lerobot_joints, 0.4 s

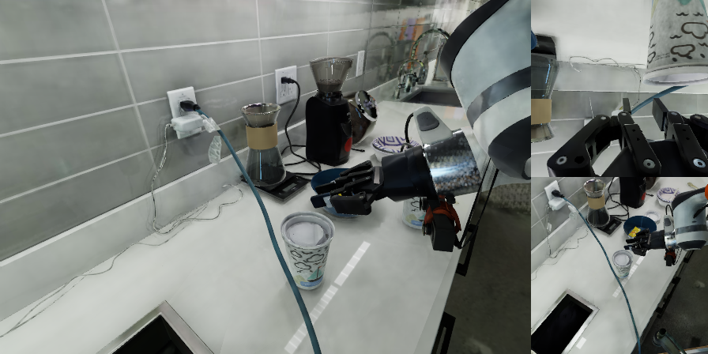R joints 73 1 -47 -140 113 140 -139, 488 346 159, 34 83 -44, -92 38 0, 33. Camera 99 425 418, 88 4 -48, 1 -100 -7
{"j1.pos": 72.8, "j2.pos": 1.0, "j3.pos": -46.9, "j4.pos": -140.0, "j5.pos": 112.5, "j6.pos": 139.7, "j7.pos": -139.2, "grip.pos": 37}

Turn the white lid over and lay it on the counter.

{"j1.pos": 73.0, "j2.pos": 6.6, "j3.pos": -46.4, "j4.pos": -139.0, "j5.pos": 116.5, "j6.pos": 136.7, "j7.pos": -140.9, "grip.pos": 33}
